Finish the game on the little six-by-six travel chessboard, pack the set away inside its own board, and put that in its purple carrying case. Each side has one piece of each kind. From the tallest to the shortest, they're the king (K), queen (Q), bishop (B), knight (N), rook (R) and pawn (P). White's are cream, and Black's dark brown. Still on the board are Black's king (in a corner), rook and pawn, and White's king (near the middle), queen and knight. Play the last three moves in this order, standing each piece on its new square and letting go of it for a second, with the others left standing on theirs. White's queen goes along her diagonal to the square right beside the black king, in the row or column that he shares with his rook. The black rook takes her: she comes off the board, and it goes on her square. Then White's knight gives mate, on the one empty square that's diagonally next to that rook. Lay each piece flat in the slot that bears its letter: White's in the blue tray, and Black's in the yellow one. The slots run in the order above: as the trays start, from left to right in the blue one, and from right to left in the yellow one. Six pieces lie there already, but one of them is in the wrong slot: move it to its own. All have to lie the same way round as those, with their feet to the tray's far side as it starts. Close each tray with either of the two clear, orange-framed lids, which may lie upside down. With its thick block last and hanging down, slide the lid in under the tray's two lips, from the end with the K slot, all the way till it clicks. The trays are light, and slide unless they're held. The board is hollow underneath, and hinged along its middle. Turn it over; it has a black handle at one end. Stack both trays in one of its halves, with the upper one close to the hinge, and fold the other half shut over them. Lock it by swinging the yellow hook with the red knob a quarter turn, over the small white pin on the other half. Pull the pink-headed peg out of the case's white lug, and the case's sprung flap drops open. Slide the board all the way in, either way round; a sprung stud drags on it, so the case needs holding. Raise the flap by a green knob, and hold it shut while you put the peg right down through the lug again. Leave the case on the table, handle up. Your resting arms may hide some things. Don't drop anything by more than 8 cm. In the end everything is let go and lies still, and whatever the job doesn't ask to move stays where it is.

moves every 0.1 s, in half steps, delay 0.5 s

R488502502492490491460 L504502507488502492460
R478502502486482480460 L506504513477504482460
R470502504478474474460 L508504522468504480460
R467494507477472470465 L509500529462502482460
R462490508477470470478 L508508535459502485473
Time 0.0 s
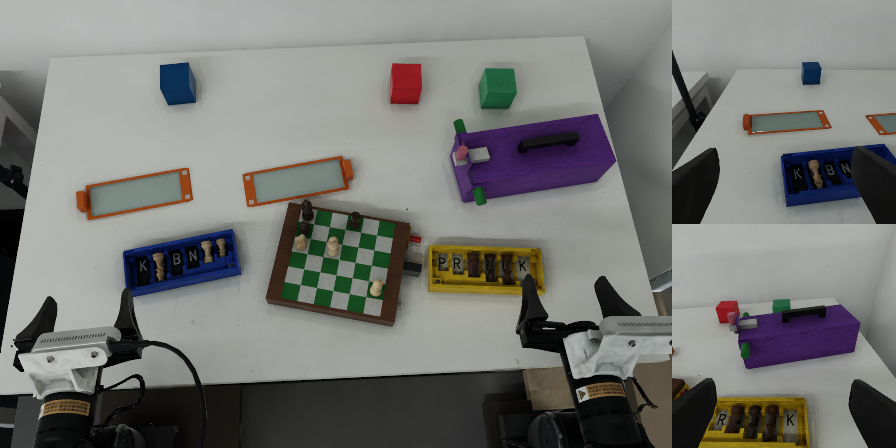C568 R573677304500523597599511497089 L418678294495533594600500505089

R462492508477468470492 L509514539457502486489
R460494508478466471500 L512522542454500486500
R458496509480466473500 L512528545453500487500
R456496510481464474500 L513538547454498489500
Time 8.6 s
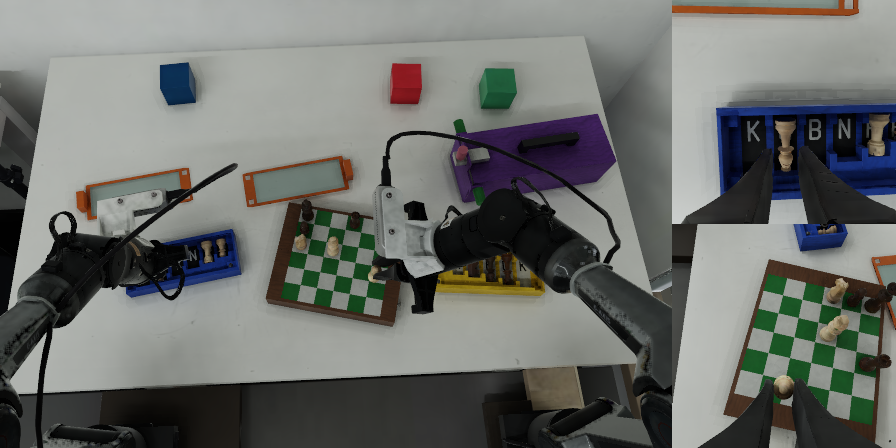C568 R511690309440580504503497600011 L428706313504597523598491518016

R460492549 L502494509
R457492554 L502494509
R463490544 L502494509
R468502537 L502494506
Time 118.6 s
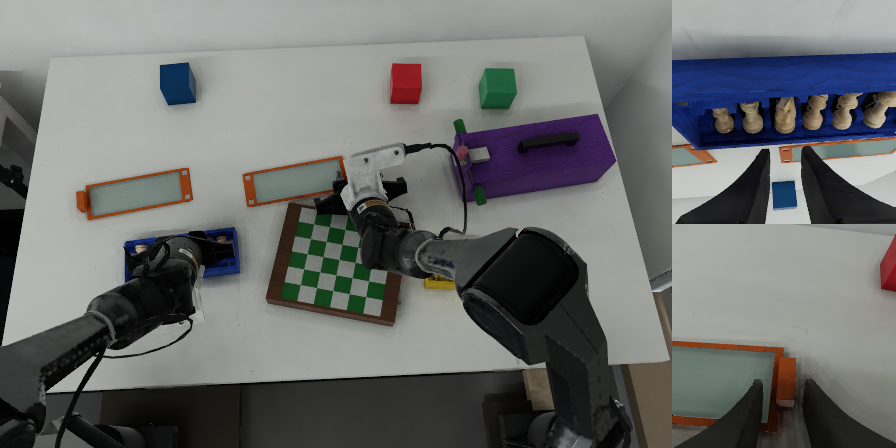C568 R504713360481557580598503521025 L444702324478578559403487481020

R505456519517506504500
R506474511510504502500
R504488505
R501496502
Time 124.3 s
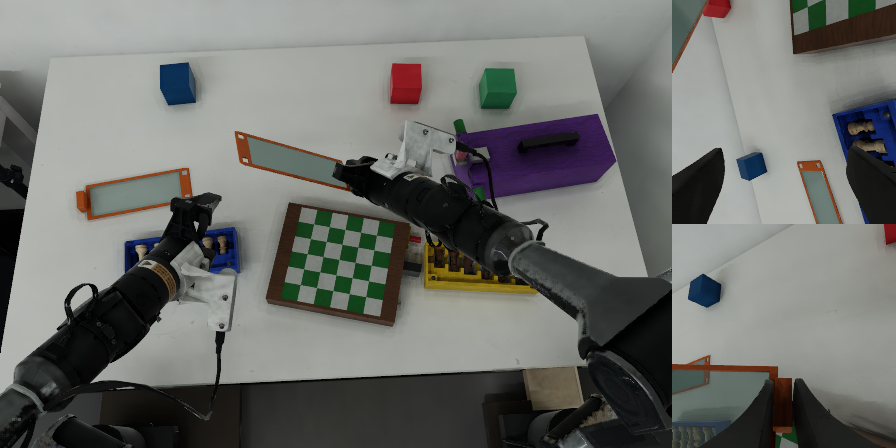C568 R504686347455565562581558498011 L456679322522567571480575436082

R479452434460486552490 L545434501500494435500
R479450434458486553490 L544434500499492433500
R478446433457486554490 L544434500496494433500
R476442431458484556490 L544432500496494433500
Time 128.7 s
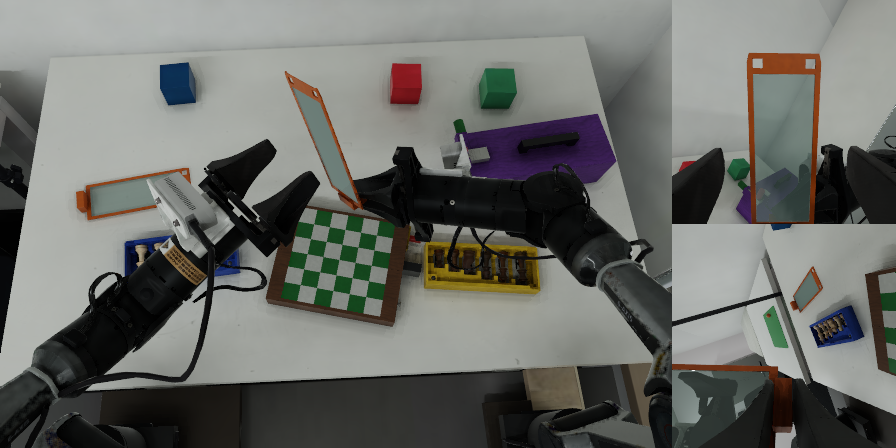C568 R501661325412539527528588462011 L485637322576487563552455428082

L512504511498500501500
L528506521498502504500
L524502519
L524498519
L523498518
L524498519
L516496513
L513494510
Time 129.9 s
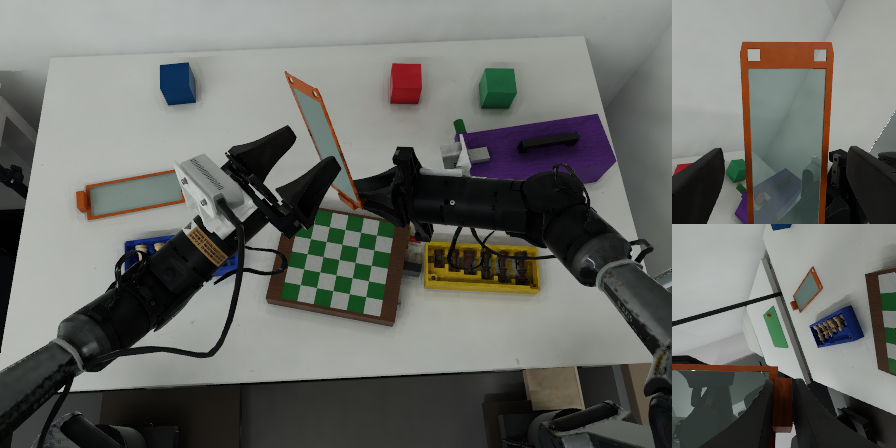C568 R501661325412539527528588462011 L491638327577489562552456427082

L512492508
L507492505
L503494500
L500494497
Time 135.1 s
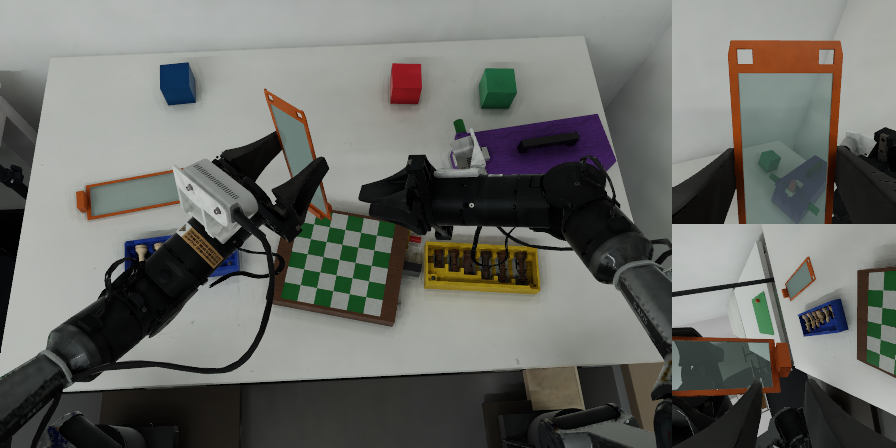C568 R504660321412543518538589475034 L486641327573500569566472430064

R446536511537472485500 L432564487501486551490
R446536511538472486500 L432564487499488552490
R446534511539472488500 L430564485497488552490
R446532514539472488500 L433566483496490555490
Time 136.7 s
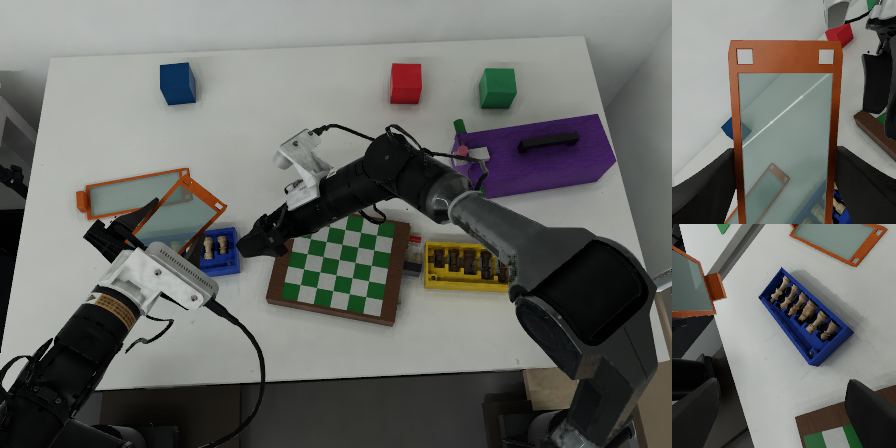C568 R468685318424564490541560569083 L447664316530548583571547448064

R440510521549476503500 L424578475463498544490
R440506524549476503500 L426578473458498540490
R440504524551476505500 L429576474453498534490
R438502526552476506500 L431572474450500531490
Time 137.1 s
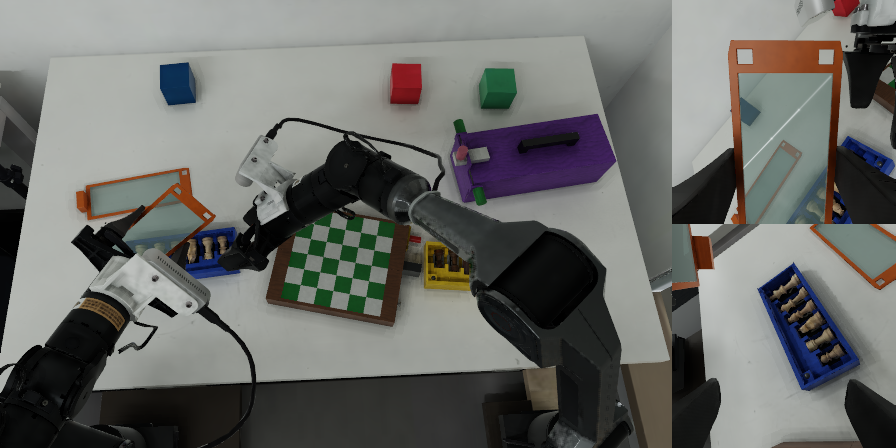C568 R460692318427567488527544586083 L441667314521554582564556447064

R436500527553476508500 L431572474445500525490
R435496528553476508500 L434574471440500519490
R453482528542486509500 L436576467436500511490
R472470529529498510500 L438576466436500504490
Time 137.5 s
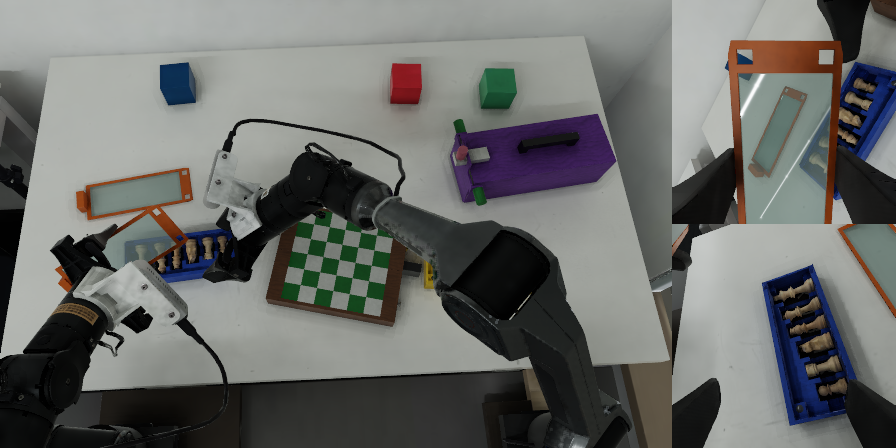C568 R451699317430570487510527596083 L428674310504567574551562440064

R482458528519506510500 L438576463434502495490
R486454533517508512500 L441576461433504488490
R486454533516508510500 L449572457436506480490
R486454533516510510500 L463570455444504474490
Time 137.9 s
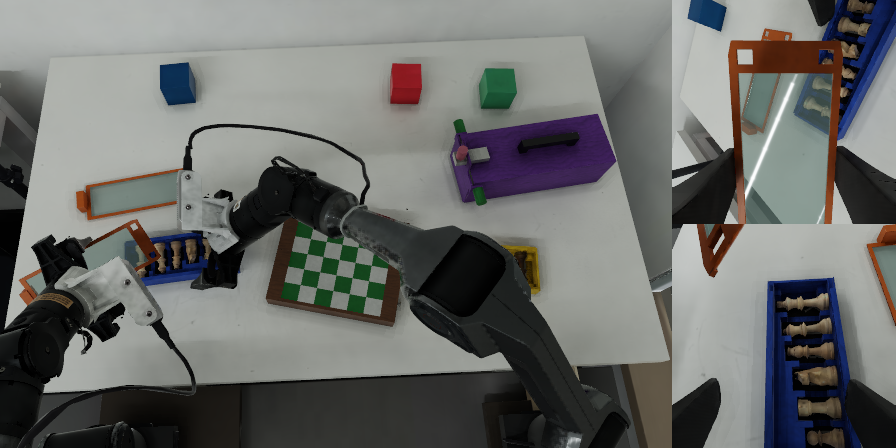C568 R444705317432572488493510599083 L418680308493580560544556430064

R487458529513508510500 L477560457451504473490
R491466520511506507500 L498546463464504475490
R496478511507504505500 L505542462468504474490
R498488504 L508540460470504473490
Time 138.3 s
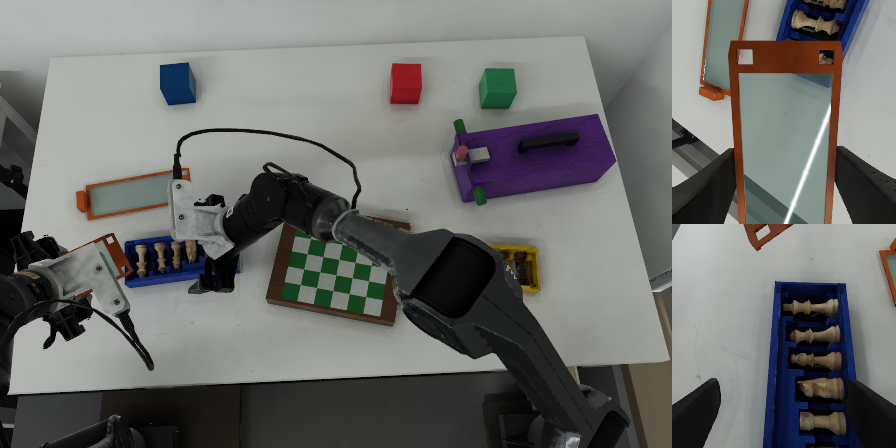C568 R441707316432573488487504599083 L405688306490594533543534416064

L511540460470504473490
R500504497 L515536462471504472490
R503506497 L518534462473502473490
R502506499 L519532461473502473490
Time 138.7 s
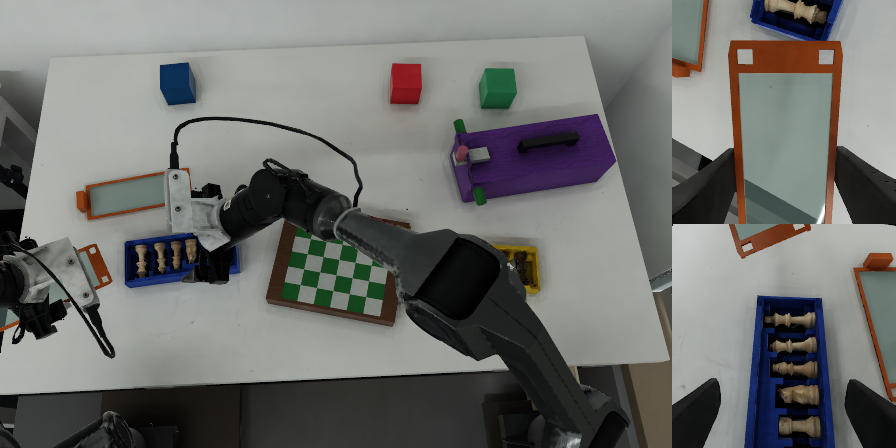C568 R440703319430571494490498599083 L397693305495598519543519412064

R502504499 L522532461471502472490
L524532460474502472490
L528528461477502475490
L535524463478504477490
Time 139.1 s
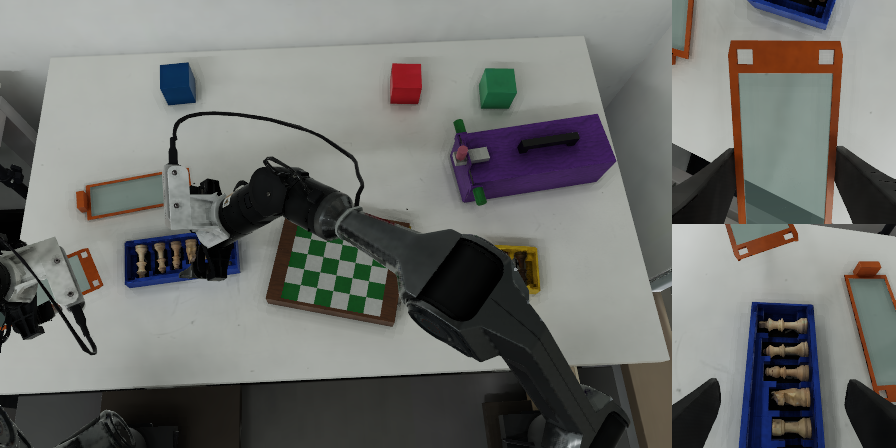C568 R439701320429570496491496600083 L393696304499599513543512411064

L539520465479502478490
L539518465481502477490
L540520464481502477490
L540520464479502478490
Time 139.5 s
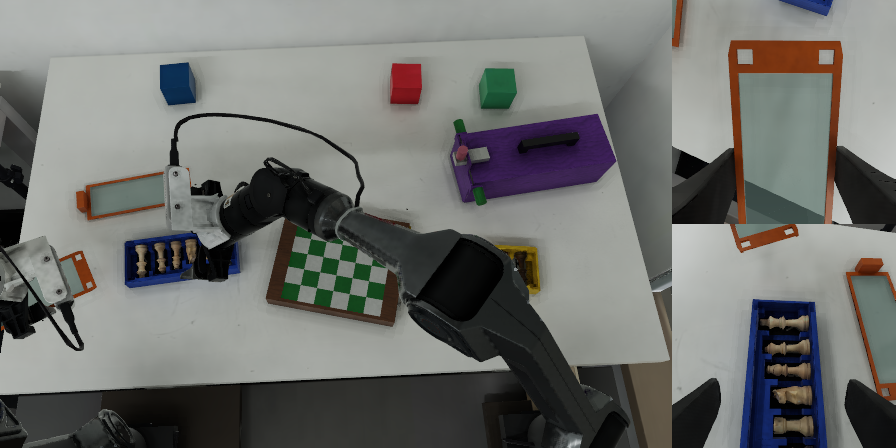C568 R440701320429570496491496600083 L390698304502600509544507410064

L536516468482502481490
L529510473487502485490
L522506479491500489490
L514504486494500492490
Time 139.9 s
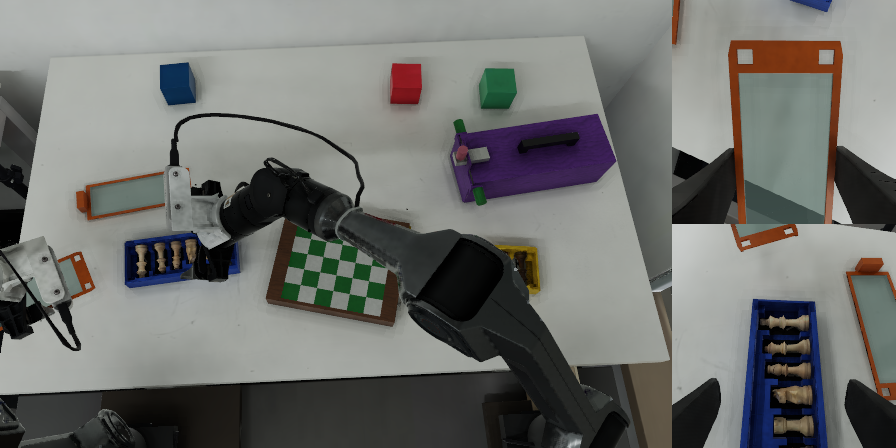C568 R440701320429570496491496600083 L390699304503600508544506410064

L508504491
L505502496
hold
hold
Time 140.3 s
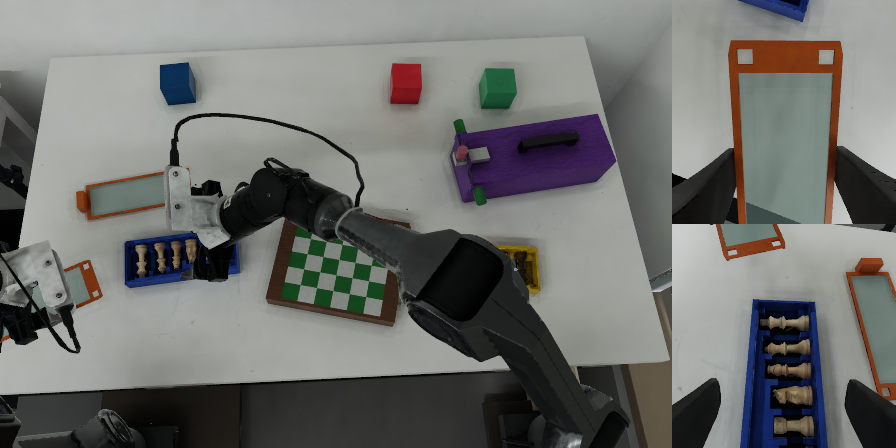C568 R440701320429570496491496600083 L392700301509600503543499410064

hold
R500516503499498496500
R499528506498498491500
R499536508497498490500
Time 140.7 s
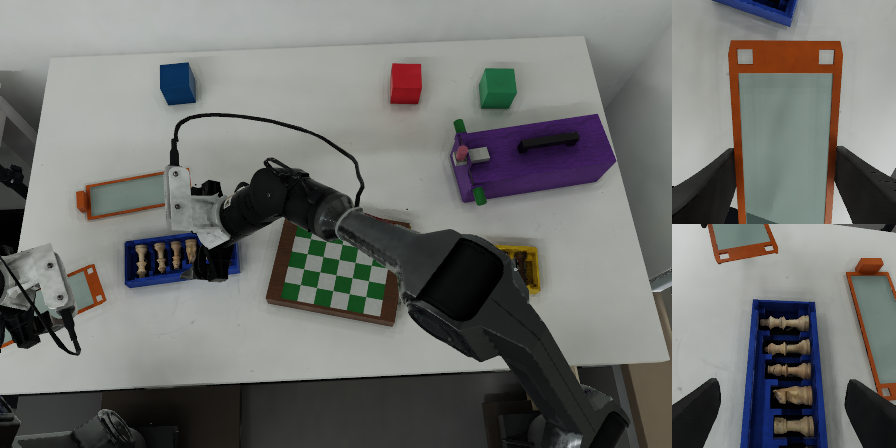C568 R440701320429570496491496600083 L394701300512599500543495410064

R501538504497498490500
R503534500495498491500
R503528500496498493500
R503524500496498495500
R502522499
R503522500496498495500
R501518502
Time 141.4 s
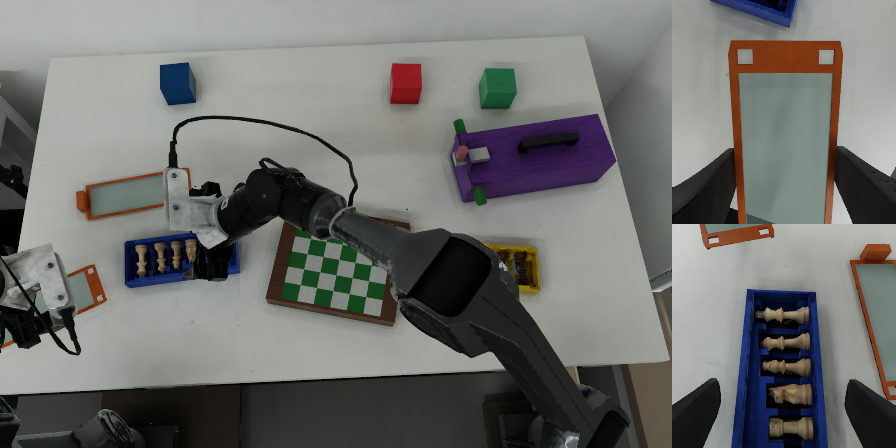C568 R439706321432573495491498600083 L394701300512599500543495410064

R501512502
R503508500
R503504500
R503504500
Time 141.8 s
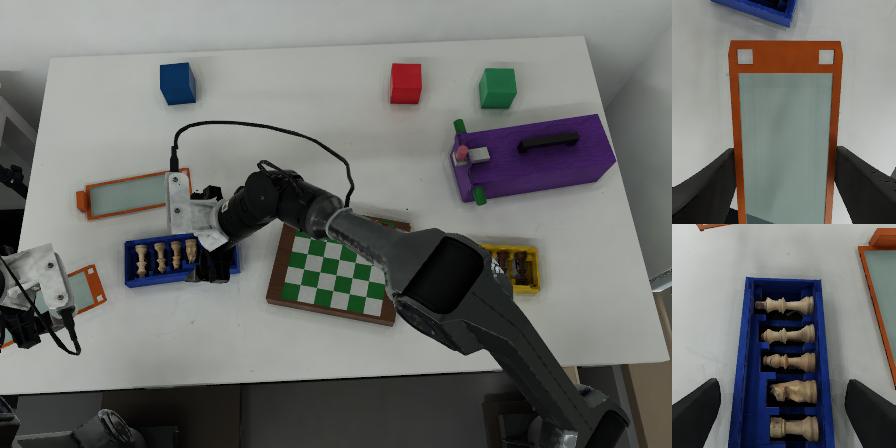C568 R440710321433574494490499600083 L394701300512599500543495410064

R503504500
R503504500
R503504500
R504502502
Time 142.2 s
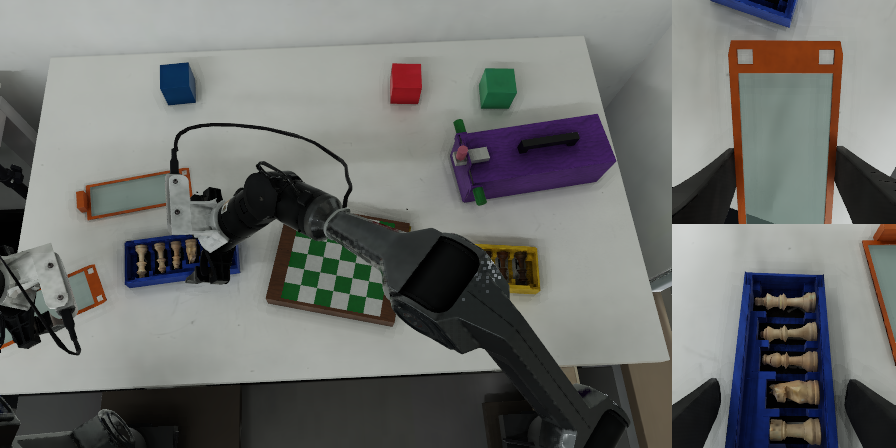C568 R439711321433574493490500599083 L394701300512599500543495410064

R503502503
R503502503
hold
hold
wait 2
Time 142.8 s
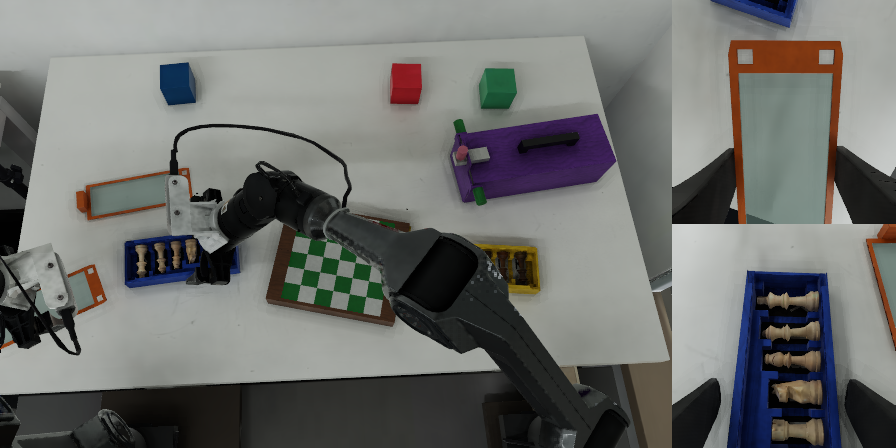C568 R439711320434575492489501599083 L394701300512599500543495410064

hold
R500500500500500500460
R500500500500500500460
R500500500500500500460
R500500500500500500460
R500500500500500500460
R500500500500500500460
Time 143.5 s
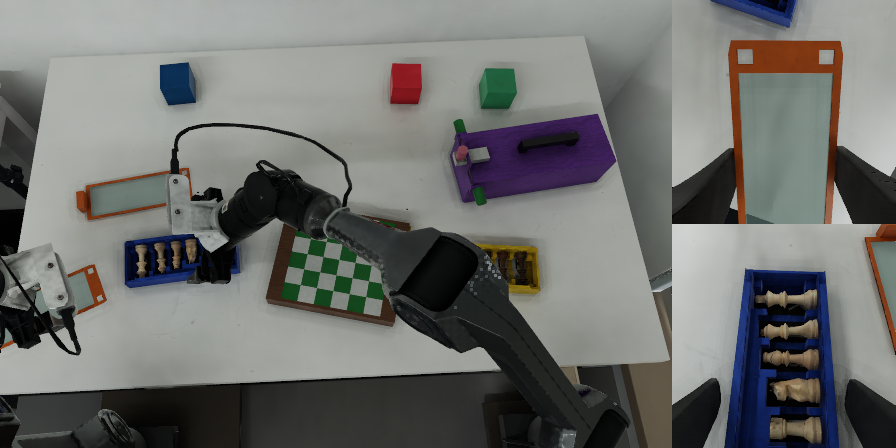C568 R440711321434575493489501599076 L394701300512599500543495410064

R502492499500498500490
R503486500502494499490
R507486499502480499490
R510486499502468499490
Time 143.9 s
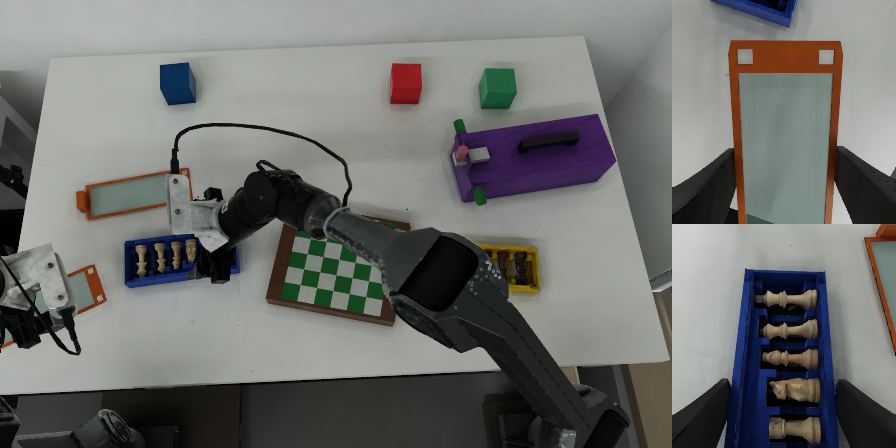C568 R440711321434575493489501599069 L394701300512599500543495410064

R512490498503460500490
R513492497501458502490
R509498495501466502490
R506504495500476500490
R502504493498484501490
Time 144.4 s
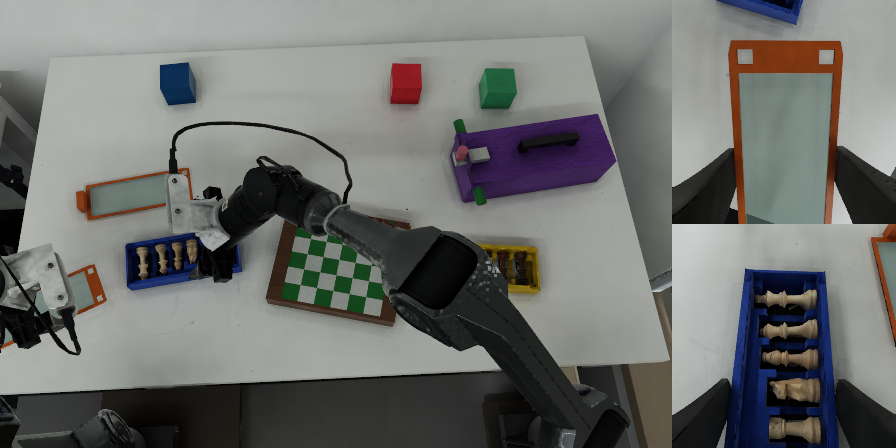C568 R440711321435576489484501599069 L394701300512599500543495410064

R501504492498490501490
R502504490498494501490
R502502490
R502504490
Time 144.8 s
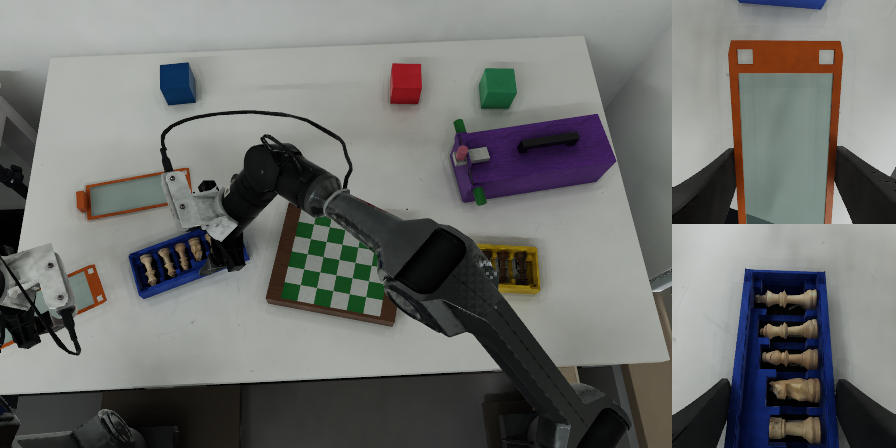C568 R442711321439576477466500594069 L394701300512599500543495410064

R502504490
R502504490
R502502490
R501502492
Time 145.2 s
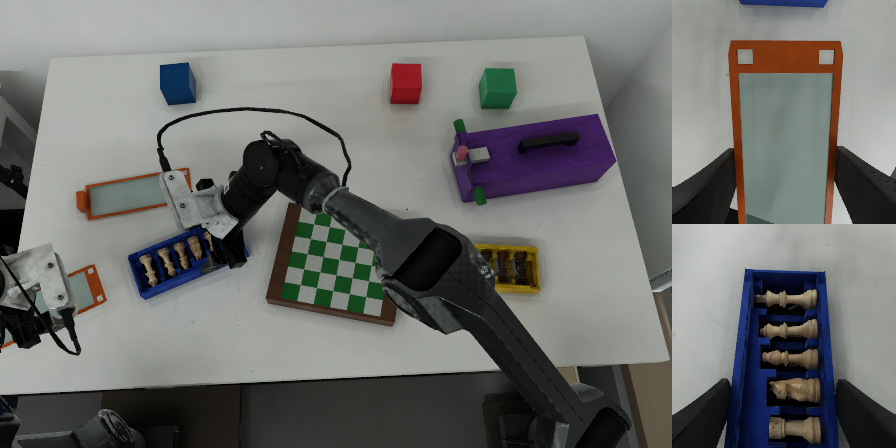C568 R442711322439575476462499593069 L394701300512599500543495410064

R501502492
R501502494
R501502494
R501502494
